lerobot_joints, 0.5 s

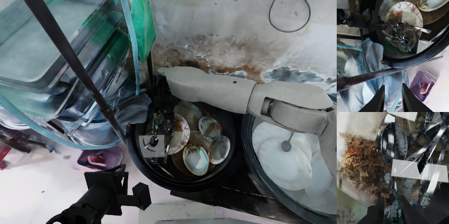R joints -63 -16 92 68 22 42 76, 559 54 806, -20 -2 -98, -13 99 0, 21. L joints -47 20 2 -163 -66 19 67, 251 174 1054, 66 -25 -71, -75 -11 -66, 21. Torso joints -258. Base. Head -3 60. Camera 166 58 1511, 49 -2 -87, -3 -100 0
{"right_j1.pos": -63.5, "right_j2.pos": -15.7, "right_j3.pos": 92.3, "right_j4.pos": 68.3, "right_j5.pos": 22.1, "right_j6.pos": 42.0, "right_j7.pos": 75.7, "right_grip.pos": 23, "left_j1.pos": -47.2, "left_j2.pos": 19.6, "left_j3.pos": 2.2, "left_j4.pos": -162.6, "left_j5.pos": -65.6, "left_j6.pos": 19.2, "left_j7.pos": 66.8, "left_grip.pos": 23, "t1.pos": -258.3, "forward.pos": 0.0, "left.pos": 0.0, "turn_left.pos": 0.0, "pan.pos": -2.9, "tilt.pos": 60.1}

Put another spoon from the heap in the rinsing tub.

{"right_j1.pos": -62.3, "right_j2.pos": -15.2, "right_j3.pos": 91.6, "right_j4.pos": 67.6, "right_j5.pos": 23.4, "right_j6.pos": 42.5, "right_j7.pos": 75.6, "right_grip.pos": 23, "left_j1.pos": -47.2, "left_j2.pos": 19.6, "left_j3.pos": 2.2, "left_j4.pos": -162.6, "left_j5.pos": -65.6, "left_j6.pos": 19.2, "left_j7.pos": 66.8, "left_grip.pos": 24, "t1.pos": -258.3, "forward.pos": 0.0, "left.pos": 0.0, "turn_left.pos": 0.0, "pan.pos": -2.7, "tilt.pos": 60.1}
